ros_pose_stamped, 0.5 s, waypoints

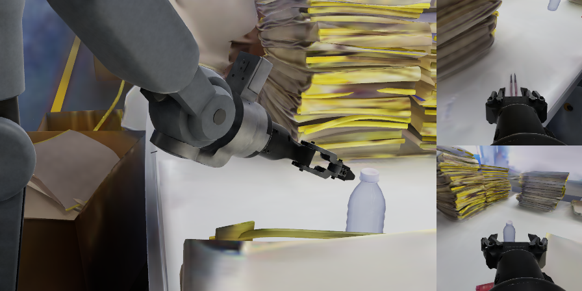R 443 -421 228, 85 18 -50, 21 -98 0, 89. L 518 213 16, 30 -50 -81, -87 -50 -1, 45. Camera -80 -1118 603, 41 83 -37, 90 -44 0
right_pose: {position: {x: 0.4426, y: -0.4212, z: 0.2284}, orientation: {x: -0.862, y: -0.091, z: -0.496, w: 0.054}}
right_gripper: {position: 0.0886}
left_pose: {position: {x: 0.5184, y: 0.2134, z: 0.0163}, orientation: {x: 0.823, y: -0.478, z: 0.268, w: 0.150}}
left_gripper: {position: 0.0455}

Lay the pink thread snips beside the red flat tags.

right_pose: {position: {x: 0.4420, y: -0.4218, z: 0.2279}, orientation: {x: -0.862, y: -0.091, z: -0.496, w: 0.053}}
right_gripper: {position: 0.0896}
left_pose: {position: {x: 0.5169, y: 0.2143, z: 0.0129}, orientation: {x: 0.824, y: -0.477, z: 0.265, w: 0.151}}
